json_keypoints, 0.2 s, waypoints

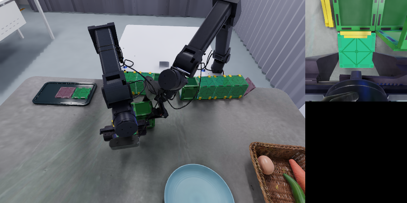R 482 -137 18, 7 1 -100, -25 97 -1, 70. L 377 -75 77, 16 -65 -74, 97 24 0, 81. Camera 787 -32 560, -69 -3 -73, -5 100 1
{"right": {"points": [474.1, -137.8, 138.0, 493.8, -180.2, 18.7, 471.1, -92.9, 18.0]}, "left": {"points": [357.4, 3.3, 166.1, 426.0, -62.8, 77.3, 327.9, -87.4, 77.4]}}

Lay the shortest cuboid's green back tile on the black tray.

{"right": {"points": [475.1, -137.2, 142.0, 498.5, -167.6, 23.1, 480.9, -100.4, 22.7]}, "left": {"points": [357.4, 3.1, 165.1, 410.5, -66.9, 76.3, 343.0, -83.8, 76.5]}}
